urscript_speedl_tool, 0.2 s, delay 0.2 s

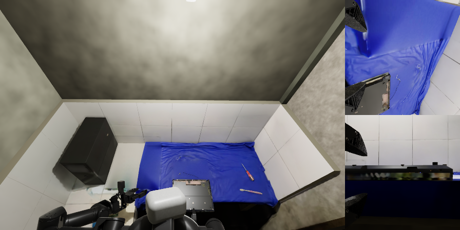R 174 1354 266, 4 1 100, 1 100 -1, 73. L -219 1217 377, 58 58 58, 80 -53 -28, 92. Camera 1367, 1 72 70, 100 -1 0

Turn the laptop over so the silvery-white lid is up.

speedl(in_tool([0.002, -0.004, 0.055, 0.02, 0.00, -0.02]), a=5) # right
rq_move(92) # right
speedl(in_tool([0.000, 0.000, 0.000, 0.00, 0.00, 0.00]), a=5) # left
rq_move(0) # left
